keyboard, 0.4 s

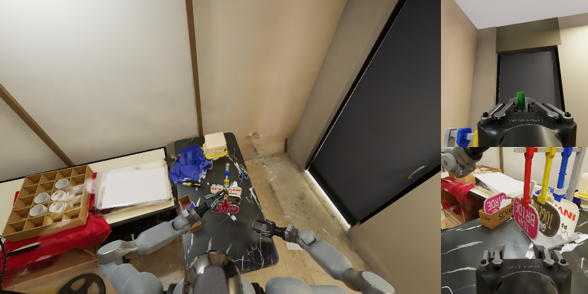R 222 1208 441, -80 42 42, 47 0 88, 53. L 31 983 541, 78 -40 47, 51 0 -86, 15. Camera 1398, 1 75 66, 100 -1 0

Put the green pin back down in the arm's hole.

L> d1 f10 w1 x15
